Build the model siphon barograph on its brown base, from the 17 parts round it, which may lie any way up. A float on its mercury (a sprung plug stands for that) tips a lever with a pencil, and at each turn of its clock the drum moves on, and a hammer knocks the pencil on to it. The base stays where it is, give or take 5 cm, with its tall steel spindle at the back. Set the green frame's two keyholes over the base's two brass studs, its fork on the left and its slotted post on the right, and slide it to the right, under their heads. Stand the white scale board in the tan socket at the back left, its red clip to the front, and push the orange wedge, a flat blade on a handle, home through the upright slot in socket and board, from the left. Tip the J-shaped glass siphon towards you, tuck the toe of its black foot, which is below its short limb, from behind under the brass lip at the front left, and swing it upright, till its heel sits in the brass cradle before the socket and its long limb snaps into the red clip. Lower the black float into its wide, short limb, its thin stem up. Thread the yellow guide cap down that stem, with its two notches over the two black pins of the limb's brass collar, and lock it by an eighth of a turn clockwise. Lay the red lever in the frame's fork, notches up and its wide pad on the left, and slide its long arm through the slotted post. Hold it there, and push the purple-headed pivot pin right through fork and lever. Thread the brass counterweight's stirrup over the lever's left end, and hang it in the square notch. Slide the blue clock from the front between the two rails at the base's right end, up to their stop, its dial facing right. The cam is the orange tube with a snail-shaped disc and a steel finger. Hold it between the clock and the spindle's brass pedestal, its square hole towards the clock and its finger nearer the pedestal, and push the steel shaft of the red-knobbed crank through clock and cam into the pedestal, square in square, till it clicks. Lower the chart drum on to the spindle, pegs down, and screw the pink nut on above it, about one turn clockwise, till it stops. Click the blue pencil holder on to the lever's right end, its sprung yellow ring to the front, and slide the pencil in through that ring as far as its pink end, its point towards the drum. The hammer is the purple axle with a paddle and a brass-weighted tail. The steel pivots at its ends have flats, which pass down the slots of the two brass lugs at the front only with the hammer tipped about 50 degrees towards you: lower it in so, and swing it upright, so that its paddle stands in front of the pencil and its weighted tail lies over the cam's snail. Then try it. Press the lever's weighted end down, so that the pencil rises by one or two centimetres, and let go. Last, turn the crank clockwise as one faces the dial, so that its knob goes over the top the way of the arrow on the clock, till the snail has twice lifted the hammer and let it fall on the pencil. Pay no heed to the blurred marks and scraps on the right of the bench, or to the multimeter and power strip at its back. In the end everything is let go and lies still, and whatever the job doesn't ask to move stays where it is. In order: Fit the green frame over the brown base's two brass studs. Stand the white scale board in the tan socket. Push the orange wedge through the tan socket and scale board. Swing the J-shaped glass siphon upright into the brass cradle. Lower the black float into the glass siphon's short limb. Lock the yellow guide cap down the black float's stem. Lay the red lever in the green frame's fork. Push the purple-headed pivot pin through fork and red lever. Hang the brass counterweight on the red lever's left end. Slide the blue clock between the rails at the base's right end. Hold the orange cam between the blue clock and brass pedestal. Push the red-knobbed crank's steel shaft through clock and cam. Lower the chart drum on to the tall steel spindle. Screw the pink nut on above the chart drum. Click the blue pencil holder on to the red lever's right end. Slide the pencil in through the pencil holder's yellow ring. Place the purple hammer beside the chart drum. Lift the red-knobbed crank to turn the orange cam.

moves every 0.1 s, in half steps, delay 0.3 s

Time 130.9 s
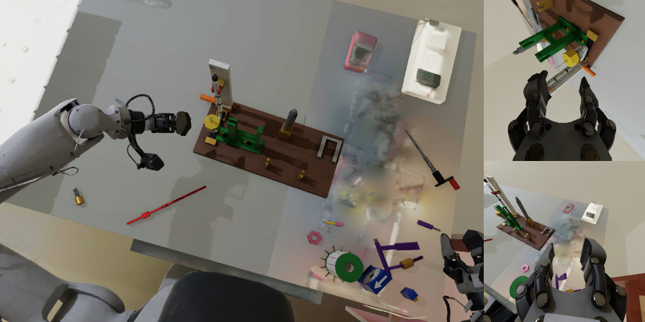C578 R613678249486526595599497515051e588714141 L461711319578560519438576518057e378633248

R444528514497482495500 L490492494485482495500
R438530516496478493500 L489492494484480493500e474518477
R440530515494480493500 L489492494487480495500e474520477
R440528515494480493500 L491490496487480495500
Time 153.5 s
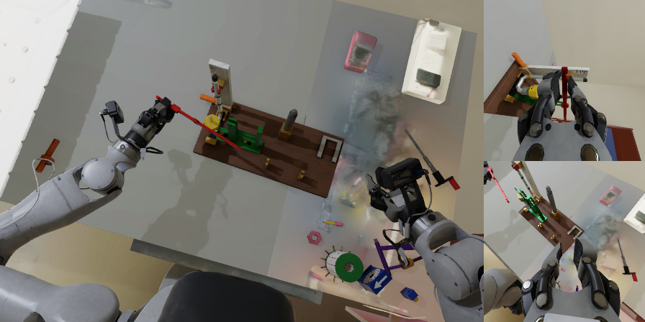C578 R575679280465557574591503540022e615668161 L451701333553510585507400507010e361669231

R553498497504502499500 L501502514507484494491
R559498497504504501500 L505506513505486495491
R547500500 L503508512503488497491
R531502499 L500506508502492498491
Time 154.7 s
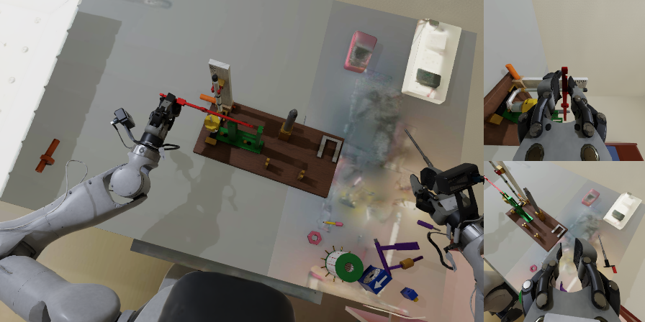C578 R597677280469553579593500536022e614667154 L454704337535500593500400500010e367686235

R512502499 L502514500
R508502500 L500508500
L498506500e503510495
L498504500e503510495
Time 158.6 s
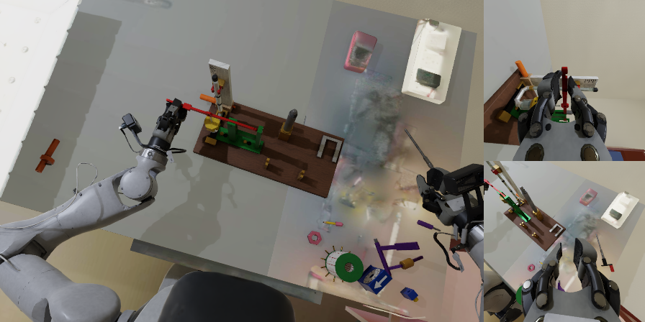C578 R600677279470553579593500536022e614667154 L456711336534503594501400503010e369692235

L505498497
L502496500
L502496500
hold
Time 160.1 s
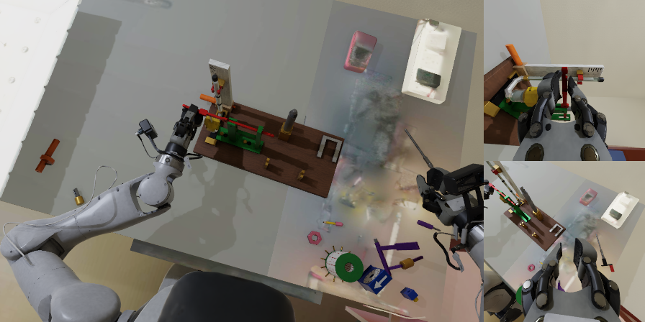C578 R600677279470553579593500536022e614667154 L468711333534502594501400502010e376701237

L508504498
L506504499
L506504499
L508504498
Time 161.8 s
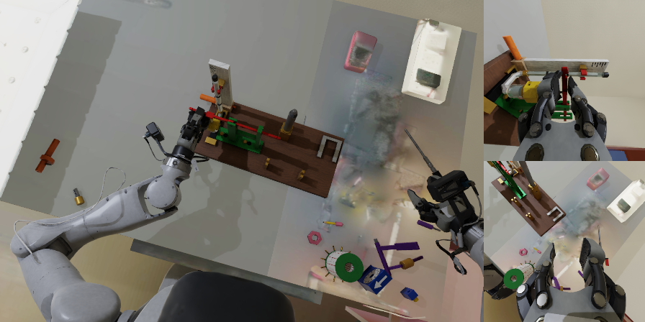C578 R603689274469567568587492548048e614667155 L472713331534502594501400502010e379704238

R528554480480486474500
R530554479480488476500
R534554478480490476500
R538554477478490474500
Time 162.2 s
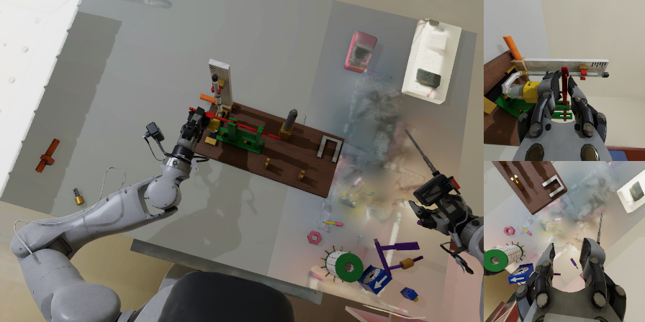C578 R609701269476581554579484559048e615668159 L472713331534502594501400502010e379704238

R540552479477490478500
R541552481477488480500
R526534488485492489500
R526532488486490493500
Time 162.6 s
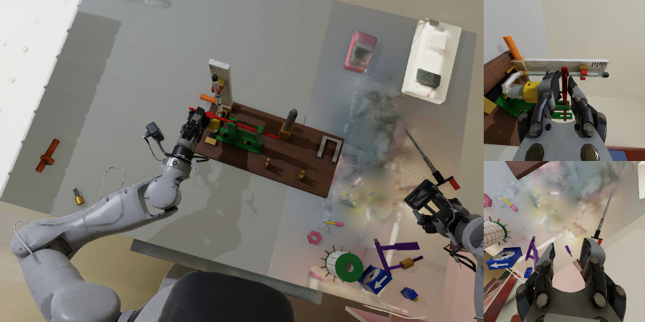C578 R617712264489591539570480568048e615669162 L472713331534502594501400502010e379704238

R541542483479486490500
R530532487484490493500
R523530491487498488500
R517518494492498492500
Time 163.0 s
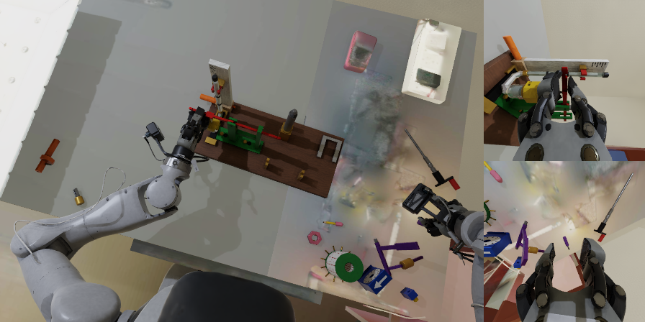C578 R625721260495597526562483576048e616671167 L472713331534502594501400502010e379704238

R504508499e501476504
R500496502e502476500
R507490503
R505492503
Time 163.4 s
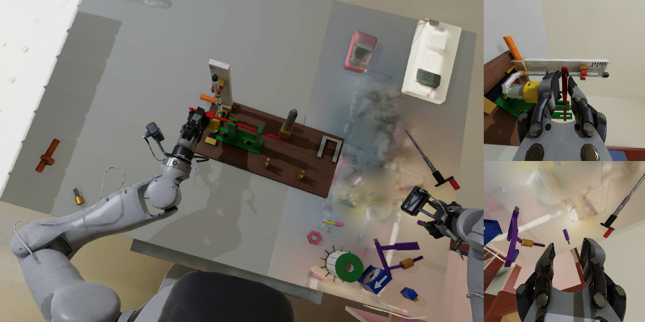C578 R629727258501599517560486579048e616671170 L472713331534502594501400502010e379704238

hold
hold
hold
R509490523508508498500
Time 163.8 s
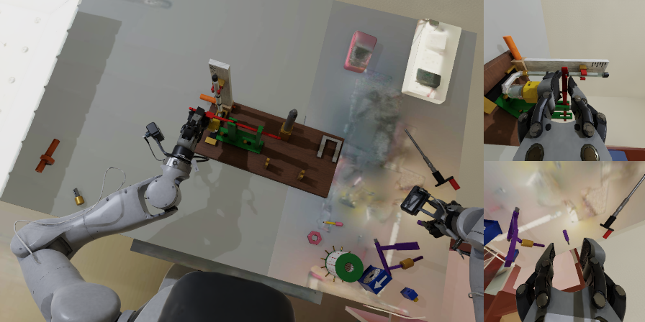C578 R629726258501599517560486579048e616668170 L472713331534502594501400502010e379704238

R516482544514516499500
R525502519509502494500
R534528488501484487500
R529540471491484486500
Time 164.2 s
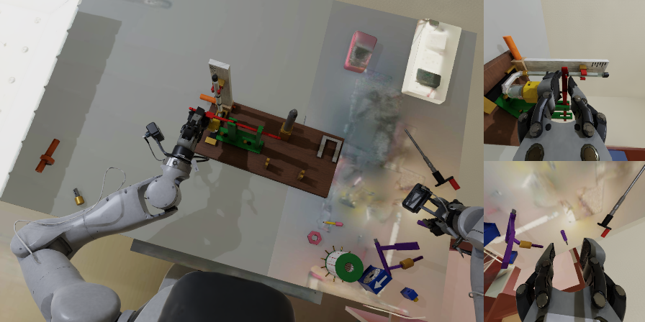C578 R630726261502598520563483576048e616668170 L472713331534502594501400502010e379704238

R517518476489486496500
R503498497495488505500e490386521
R518496490490480502500e474338549
R541504471481476498500e451310584
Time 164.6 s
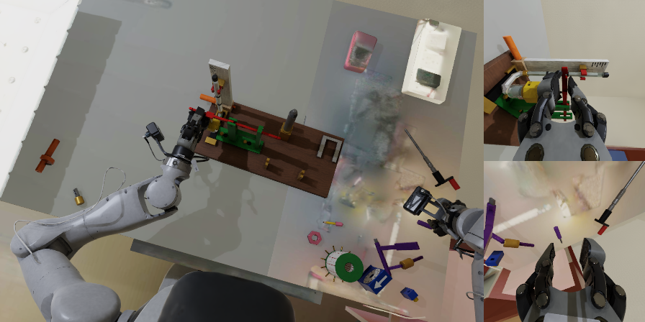C578 R635731260508598520557479580048e616665170 L472713331534502594501400502010e379704238

R563506450472476496500e437322604
R574496443474482493500e440364591
R567496453478490493500e452418572
R545502472484496493500e470462552
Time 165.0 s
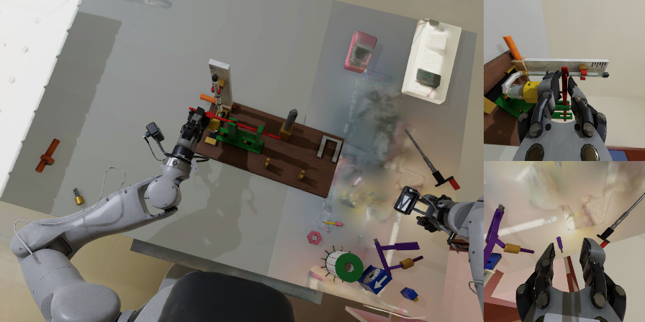C578 R630736262500599516546486587048e613650178 L472713331534502594501400502010e379704238

R516512488491496498500
R505516493
R502514498496498501500e486492530
R500512500e481488537
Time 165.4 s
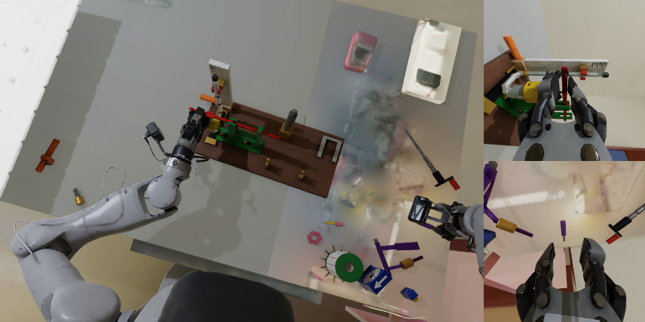C578 R640737255501600505540495592048e606635191 L472713331534502594501400502010e379704238

R507510494496498499500
R505512495496498501500
R503512497e484496532
R500506500e484492528
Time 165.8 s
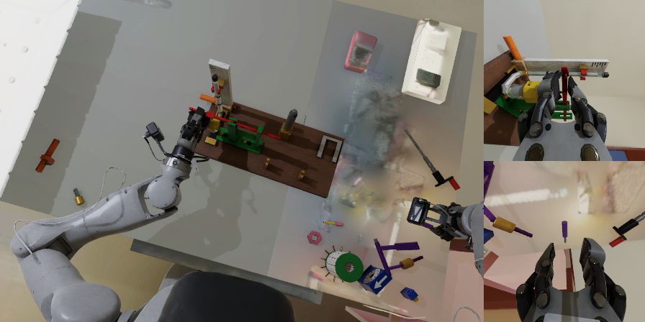C578 R640739254501600503539497592048e604634195 L472713331534502594501400502010e379704238

R503500497
hold
hold
hold
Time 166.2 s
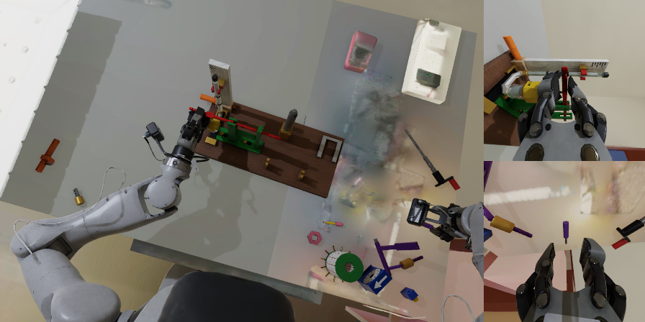C578 R640741254500600501538499592048e602634199 L472713331534502594501400502010e379704238

R496524501498500502483
R492542502498500502483
R488546501499500504489
R491532498e488508531
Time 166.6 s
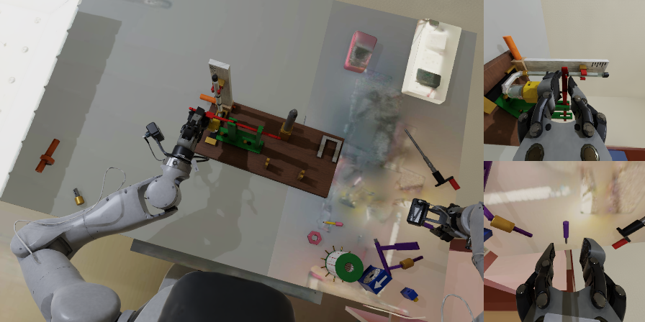C578 R641742254500600501538499592046e602634200 L472713331534502594501400502010e379704238

R496526499e483504534
R503522495
R502522498
R500518500
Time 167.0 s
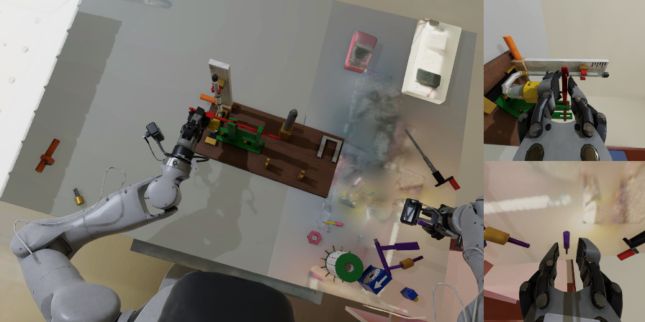C578 R639749254497600501538500592033e602637204 L472713331534502594501400502010e379704238

R498514502e490504521
R498512502e487502523
R502512498
R500512498
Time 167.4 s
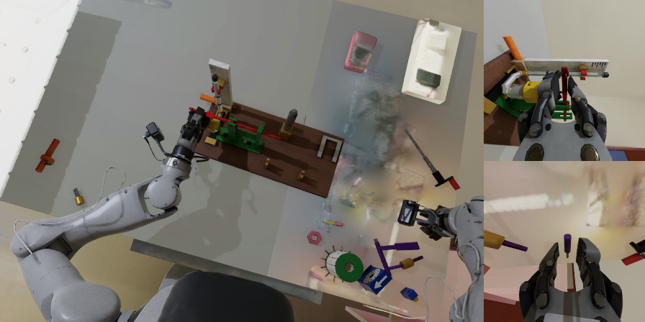C578 R639753254498600501538500592033e601639207 L472713331534502594501400502010e379704238

R500512498
R500506500
R500502502500500500467e491500514
R498500502500500500467e490498512
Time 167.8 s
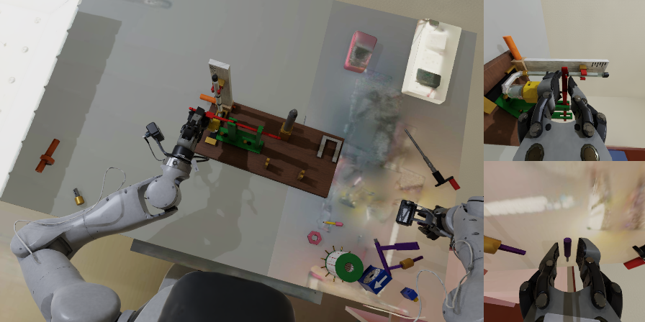C578 R639755254498600500538500592033e599639210 L472713331534502594501400502010e379704238

R502500498498500498480
R500500500500500500488
R500502500500500500488
R500500500500500500488
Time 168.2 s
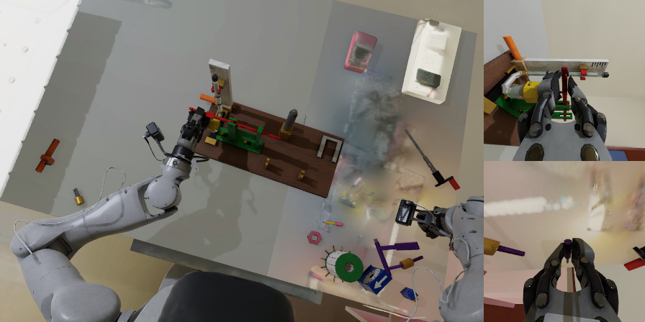C578 R639756254498600501538500592013e598640211 L472713331534502594501400502010e379704238

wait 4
R498474500
R496448501
R470448513504492501490
R445462518506486501490
R436474518504484501490
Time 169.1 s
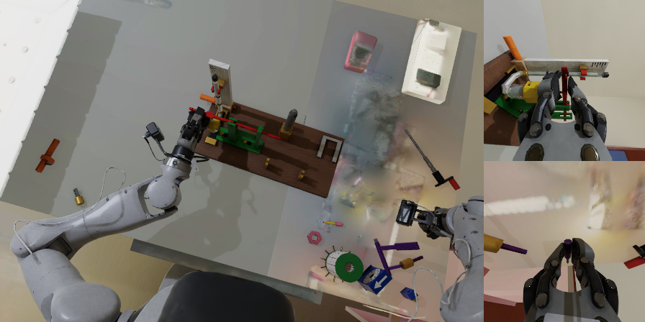C578 R639753254498600500538501592013e598638211 L472713331534502594501400502010e379704238

R434476518505484503490
R431478521505482503490
R429478522505482503490e470466502
R458486513504490501490e477478505
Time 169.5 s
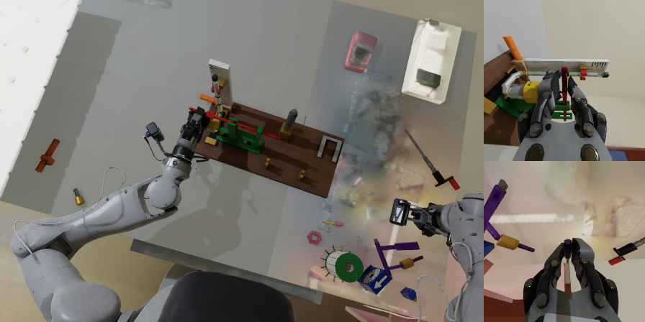C578 R629746257497600503530498595013e594629209 L472713331534502594501400502010e379704238

R457486511504488501490
R443486512504484501490
R429482522505480503490
R429482522507480503490
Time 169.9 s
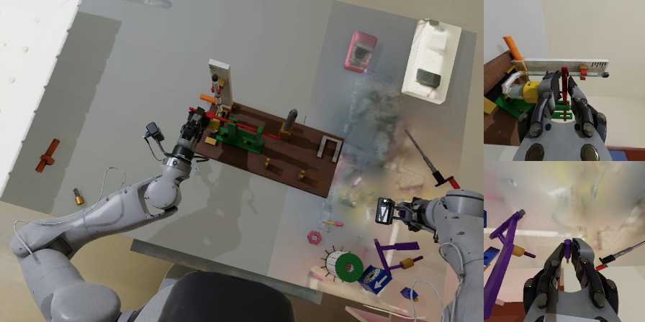C578 R618743260495600506521495598013e590624208 L472713331534502594501400502010e379704238

R429482522507480503490
R430482517507480503490
R431482519507478503490e497486486
R429482520507478503490e501490485
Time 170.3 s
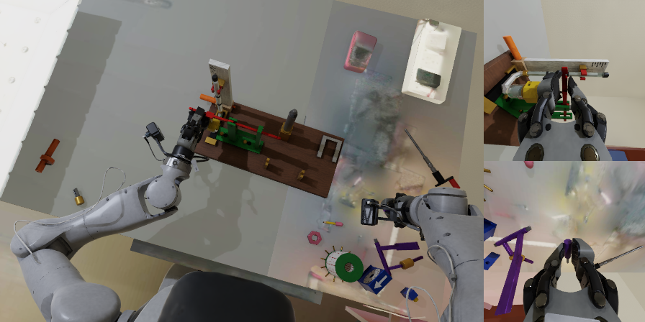C578 R604739264492599509508491599013e586620207 L472713331534502594501400502010e379704238

R431484519507480505490
R432486519507478505490
R431484519507478505490
R431484519507478503490
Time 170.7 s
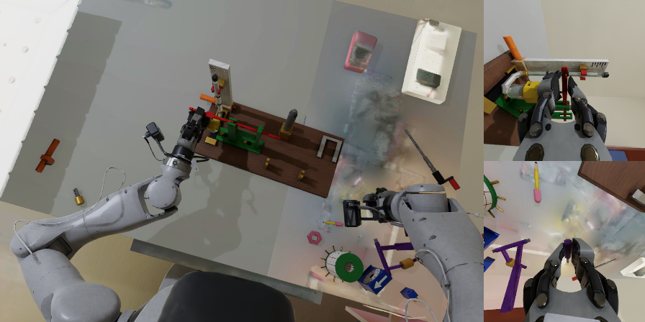C578 R591736267489599512493487599013e584617206 L472713331534502594501400502010e379704238

R432484517507478503490
R428484518507476505490e502500498
R434486516507478503490e503502497
R432486519507480505490
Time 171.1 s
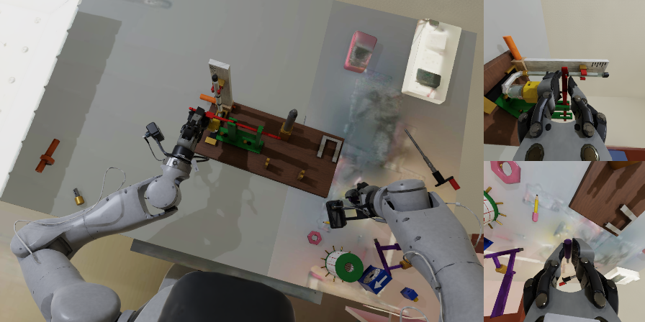C578 R578733271485598515479482596013e582615206 L472713331534502594501400502010e379704238

R430486517507478505490
R432488517507478503490
R432488515507478503490
R430488515507476503490e498506511
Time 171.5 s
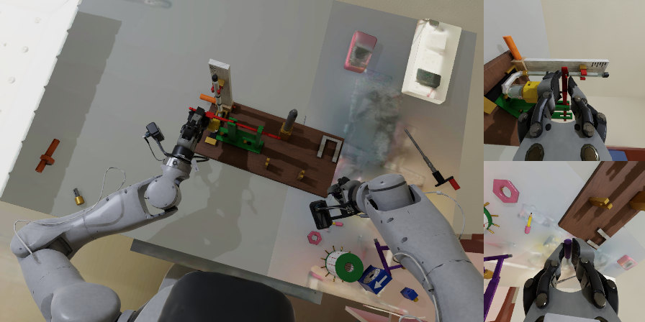C578 R564730275480596518465476591013e581615206 L472713331534502594501400502010e379704238

R434488514505478503490e503510512
R432488517505480505490
R431486519507478505490
R432486519507478503490
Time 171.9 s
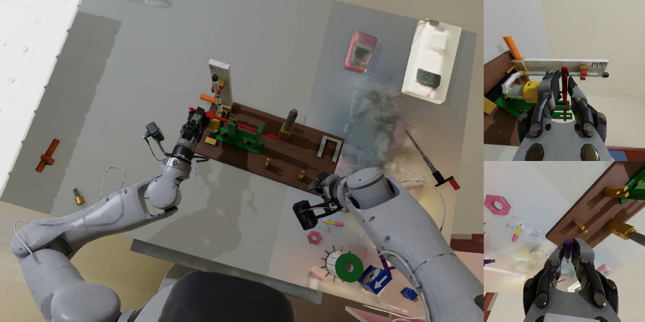C578 R551727278475595519452471583013e579615208 L472713331534502594501400502010e379704238

R432486519507480503490
R431486519507478503490e492512520
R432488517507478503490e496514521
R431488519505480505490
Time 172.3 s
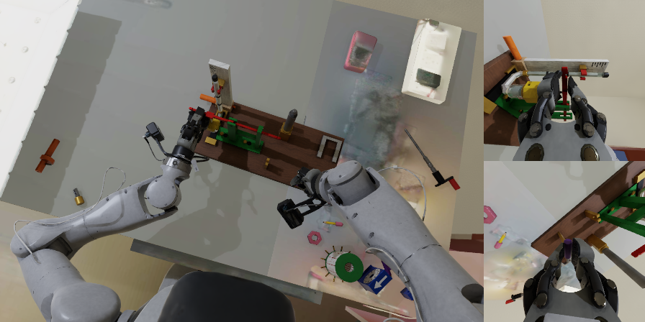C578 R538725282470594519441466574013e577616211 L472713331534502594501400502010e379704238

R431486519505480505490
R431486519507480503490
R431486519507480503490
R429486520507480503490e483516526
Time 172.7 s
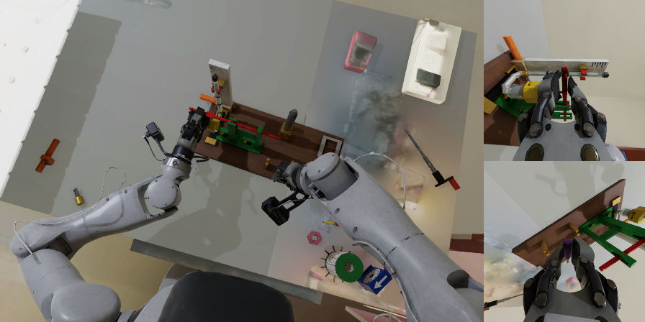C578 R524722286465592518432462563013e574618216 L472713331534502594501400502010e379704238

R429488520507480503490e484520528
R427488520505480505490
R429486520505482503490
R427486522507482503490
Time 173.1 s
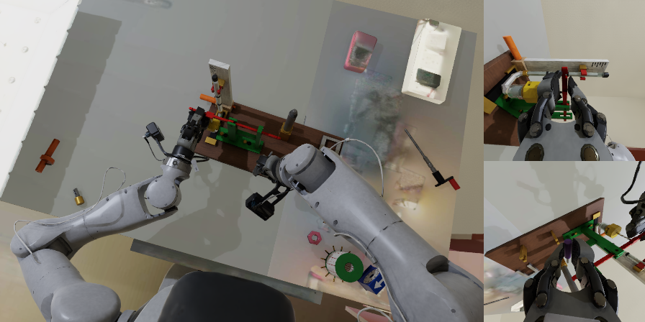C578 R511719290461591518425458550013e569619221 L472713331534502594501400502010e379704238

R431488521505484503490
R441490519504486501490e475522526
R450492517504488501490e482520522
R457492511503492503490
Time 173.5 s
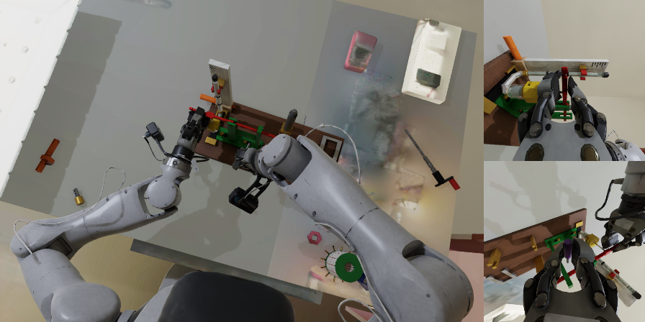C578 R497716294457589516420454539013e563622226 L472713331534502594501400502010e379704238

R471496508500494502490
R485496514
R494498518
R498500517502498500490
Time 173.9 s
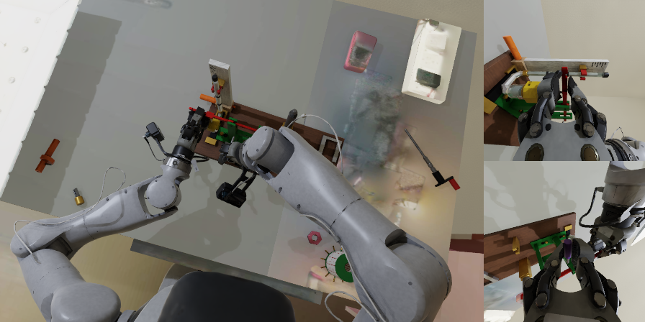C578 R488714297455588515418453532013e559625229 L472713331534502594501400502010e379704238

R499502513
R499500513
R499500513
R498500511
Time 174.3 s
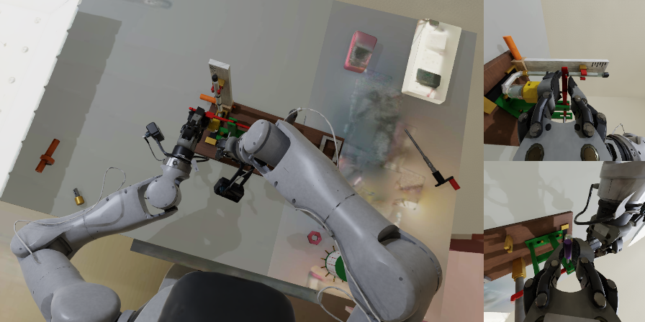C578 R487714300455588515417452530013e557627231 L472713331534502594501400502010e379704238

R498502511
R499502506
hold
hold
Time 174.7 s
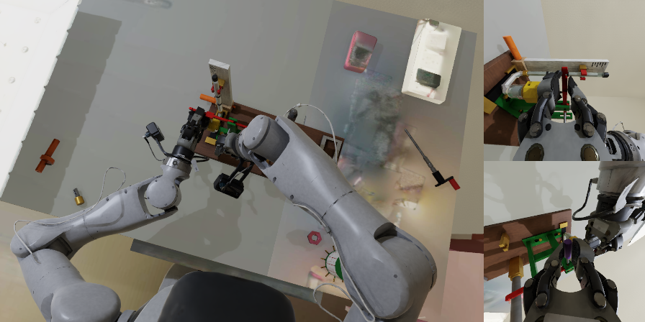C578 R486713303455588515417452530013e556628232 L472713331534502594501400502010e379704238

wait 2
R505500503500498500490
R508500507 L500498498
R506500507
R503500505
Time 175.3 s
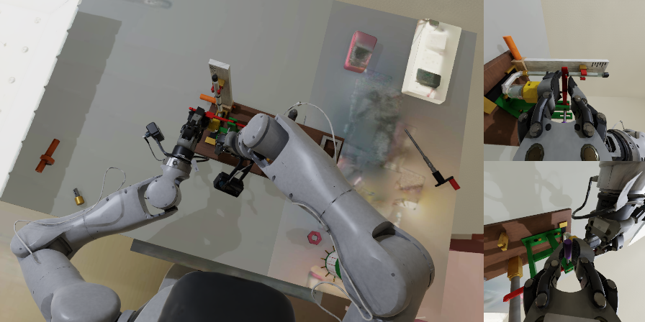C578 R486714303455588515417452530013e556628232 L472713331534502594501400502010e379704238

R501498506
R502500508
R502502508
R502502508
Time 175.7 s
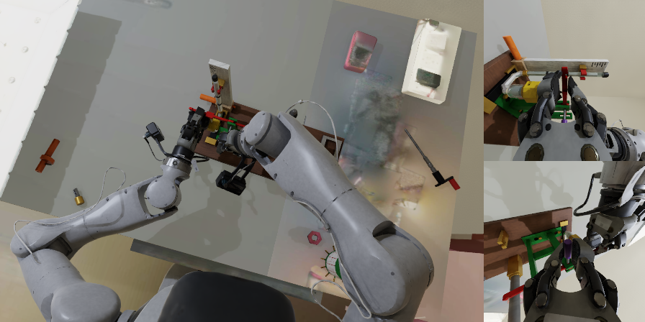C578 R487713304455588514417452529013e556629233 L472713331534502594501400502010e379704238

R504500507
R501500504
hold
hold
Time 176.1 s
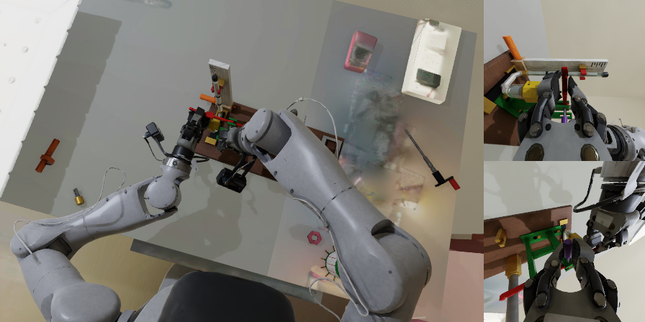C578 R488713306455588515417452529013e555629233 L472712331534502594501400502010e379704238

hold
R502500502
R503500505 L502500500
R504502507
R504502509 L500502500
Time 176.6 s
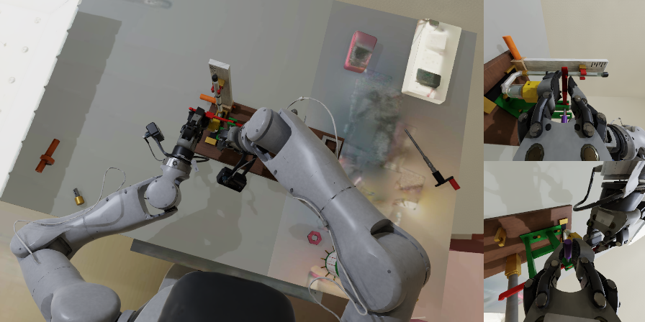C578 R488713306455588514417452529013e555630233 L472712331534502594501400502010e379704238

R504502509
R504502509 L498502500
R504502507 L500500500
R504500507
